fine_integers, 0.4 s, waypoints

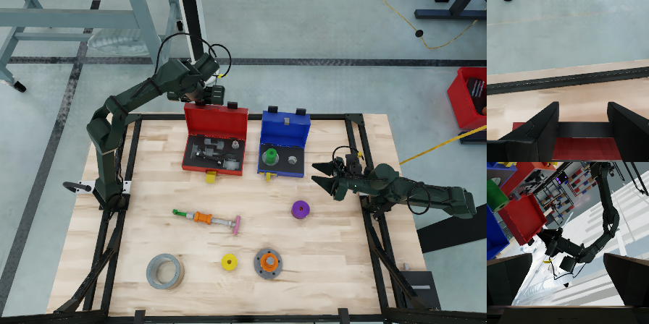R 56 -224 181, 28 96 -2, -77 23 59, 80. L 336 158 189, 43 -5 -90, -10 -99 1, 36. Camera -304 10 1007, 43 -1 -90, 0 -100 1
5619,-22421,18132,-5842,17073,14528,7980,33573,15766,18888,30293,-1549,6922,3585

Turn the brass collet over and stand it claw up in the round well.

5621,-22423,18131,-5840,17073,14528,7980,33504,15809,18680,30315,-1599,6986,5174
